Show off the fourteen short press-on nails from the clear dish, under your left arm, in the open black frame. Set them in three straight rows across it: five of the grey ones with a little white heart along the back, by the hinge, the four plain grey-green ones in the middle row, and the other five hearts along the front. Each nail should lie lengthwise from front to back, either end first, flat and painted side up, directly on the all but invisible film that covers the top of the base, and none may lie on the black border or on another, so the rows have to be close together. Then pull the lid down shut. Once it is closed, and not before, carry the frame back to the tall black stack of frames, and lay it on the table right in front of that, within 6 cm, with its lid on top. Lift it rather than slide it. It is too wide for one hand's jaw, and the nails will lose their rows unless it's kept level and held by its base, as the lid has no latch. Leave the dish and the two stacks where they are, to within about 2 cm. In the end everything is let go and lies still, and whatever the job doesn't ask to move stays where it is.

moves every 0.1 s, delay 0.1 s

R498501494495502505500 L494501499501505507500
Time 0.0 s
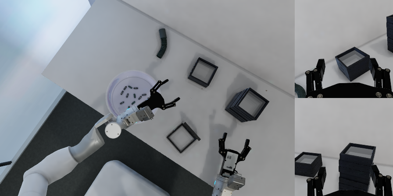C583 R579745249528494596596494472073e535752110 L526748292584496554553522418072e403751212

R497501489490504510500 L489501498502509514500
R495497486489504511500 L483498501504510516500
R495497485489504511500 L483498500504510516500
R496498485490505510500 L483500500504510517500
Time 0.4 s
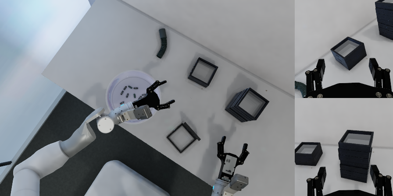C583 R578747245532513594594503467073e533752108 L522750290590512543537532413072e396746217

R496499486490505510500 L483499500504511516500
R496501486490504511500 L484501500504511516500
R497500487490504511500 L484502500504510517500
R499501488489505511500 L484503499504510517500
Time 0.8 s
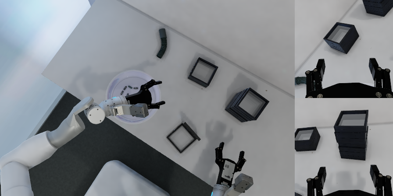C583 R576749238534535587591511460073e529753110 L515752289590532529514542410072e389737226

R499501488490505511500 L485503500504511516500
R499501489490505511500 L485504501504511516500
R499504489490505511500e509500519 L484505502504510516500
R500504492491505511500e531495508 L485505501504510516500
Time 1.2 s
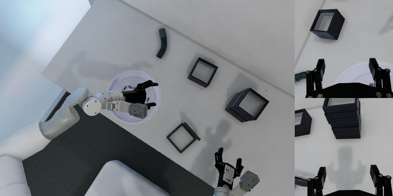C583 R574752233532555577585519451073e525755120 L509755288584552516488546412072e387728233

R502509489487504510500 L485506501503510517500
R502512489486504511500e536491511 L486506501503510517500
R502513489486505511500e549484505 L487506502504510516500
R503514491486505512500e595453481 L487506501504510516500
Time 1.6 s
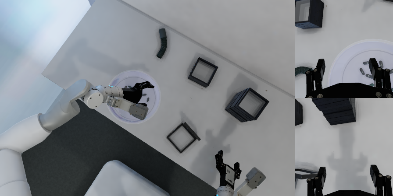C583 R574755229527570566578524443073e539751122 L502758287570571507463544418072e389722240

R505515491485504511500e606432478 L488507500503510516500
R513517487483505508500e581432491 L490507499503511515500
R510514492486505508500 L490507499503511515500e513479516
R508513495488504508500 L490508499503510516500e514476516
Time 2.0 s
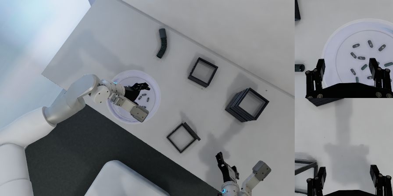C583 R574761226516586549569526433073e570730118 L496763286551586500441535427072e394716245

R507513496488504509500e526462514 L487508502503510517500
R506507498493503505500e518470508 L489508500503511516500
R507500500 L491508499503511516500
L491508500503510515500
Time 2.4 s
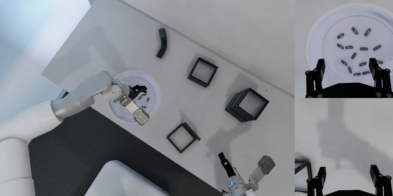C583 R576765225509592537563524426073e580718122 L491767285529596497424521439072e401708251

L491505503503508513500
Re507486499 L493504502503507511500
Re508483499 L497502502502504506500
R503500499 L497502500501504505500
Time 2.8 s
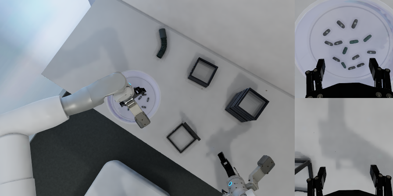C583 R576765225508592537563524426073e581715122 L488770286513599498415510448072e407697255

L495504500501504507500e511483504
L495504500502505508500
Re505487500 L496503502503506508500
Re506486500 L497503500501504506500
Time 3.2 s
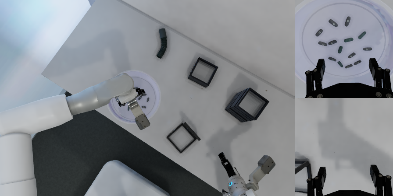C583 R576765225509592537564524426073e582714122 L485772285503600499411502454072e410692256

hold
Le502493500
Le500494500
L501498502
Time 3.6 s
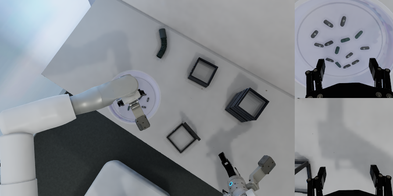C583 R576765225509592537564523426073e583711121 L485772285499600499410499456072e413689257

hold
hold
hold
hold
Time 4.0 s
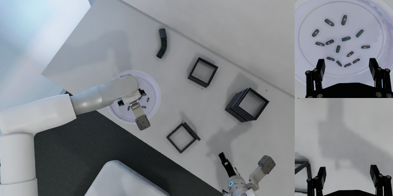C583 R576765225509592537563523426073e583711121 L485772285499600499410499456072e413689257

hold
hold
L504503498500492500460
L508506495500485500460
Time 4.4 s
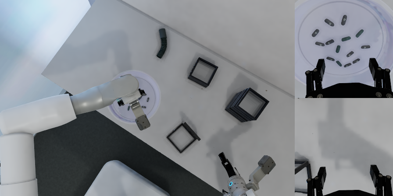C583 R576765225509592537563523426073e583710121 L485772285499600499411499454066e414689257

L510508493500483500460
L510508494500483500476e511492501
L509508494500483500488e512490501
L506507498501484501500
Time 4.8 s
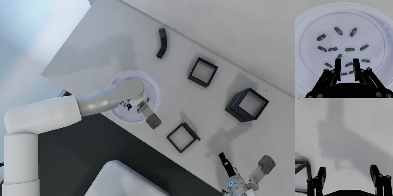C583 R576765225509592537563523426073e583710121 L490775283500600499426499433019e417689257

L508508496500484500500
L508510494500483500500
L509510494500483500500e511500500
L508510494499483500500e511499500
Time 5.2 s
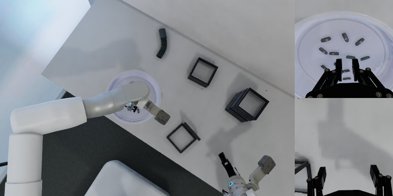C583 R576765225509592537563523426073e583710121 L493779281500600499446499416017e421689257

L503505499501490501500
L503505498500492500500
L504507496500489500500
L505507496500489500500
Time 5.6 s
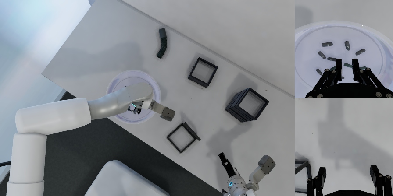C583 R576765225509592537563523426073e583710121 L495781280500600500461500408017e424690257

L505507495499491500500
L505507496499490500500e506502499
L505507496500490500500e506502499
L502504499501493500500
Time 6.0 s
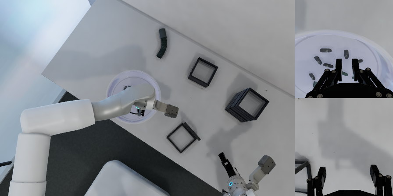C583 R576765225509592537563523426073e583710121 L497784279500600499476499403017e426692257

L501503498499497500500
L500502498
hold
hold
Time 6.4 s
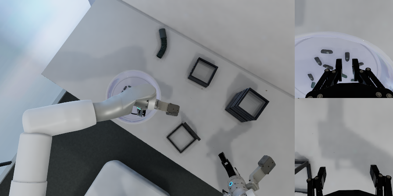C583 R576765225509592537563523426073e583710121 L498784279500600499480499402017e427693257

hold
hold
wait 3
L500505500
L500511501
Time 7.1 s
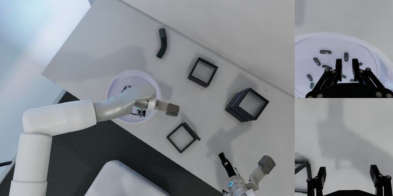C583 R576765225509592537563523426073e583710121 L498785279500600499480499402017e427693257

L500511501
L500508501
L500505500
L498506498
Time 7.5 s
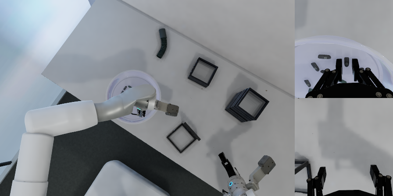C583 R576765225509592537563523426073e583710121 L498788279500600499480499402016e427695256

L497506497500499500491
L497506497500499500491
L497505498e500498500
L497504499e501496500
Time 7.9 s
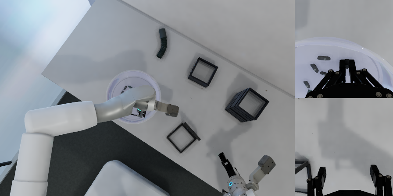C583 R576765225509592537563523426073e583710121 L498789278501600499482499402006e427696256

L496504499
L496504499
L497498499500501501508
L497492499
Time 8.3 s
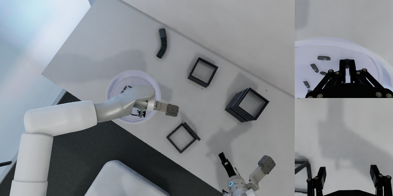C583 R576765225509592537563523426073e583710121 L498789278501600499481499402006e427694256

L499485499500508501500
L501481501501516500500
L503481500501519500500
L503482498501519500500
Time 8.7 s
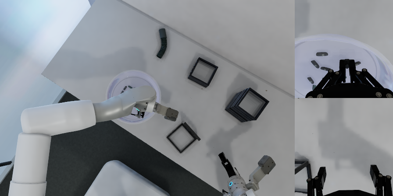C583 R576765225509592537563523426073e583710121 L497784277499600498466498406006e427689257

L505483497501518500500
L506483495501518500500
L507484493501519500500
L507485492500519500500
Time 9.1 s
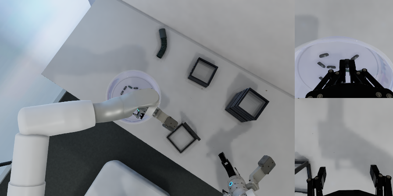C583 R576765225509592537563523426073e583710121 L499777275499600499442499419006e428682257

L508487492500519499500e507480497
L509488492501519499500e509480497
L510488492502519500500
L510490489501519500500
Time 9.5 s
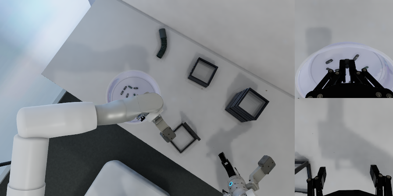C583 R576765225509592537563523426073e583710121 L502773271500600499421499438006e430676256

L511492489500519500500
L511493489500519500500
L511494489501519500500e513485494
L511495488501519500500e514483493
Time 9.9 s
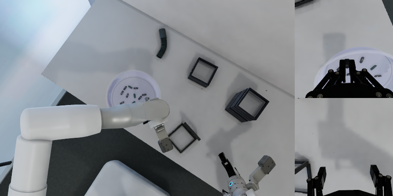C583 R576765225509592537563523426073e583710121 L506770266499600499407499463006e434673255

L511495489501519500500
L511496489501519500500
L512498488501519500500
L512498487500519500500
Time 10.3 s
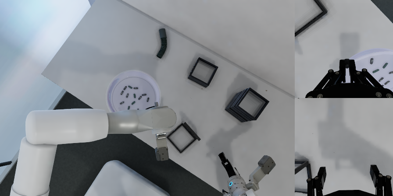C583 R576765225509592537563523426073e583710121 L510769261499600500401499490006e439669253

L512499487500518499500
L513500488500518499500e514493493
L513502486500519499500e515493493
L512502489501519500500
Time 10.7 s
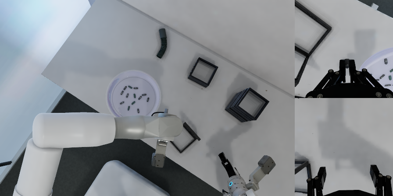C583 R576765225509592537563523426073e583710121 L515769255499600499402499518006e444668251

L511503489501519500500
L512505488500519499500
L511508487500518500500
L511509488500518500500
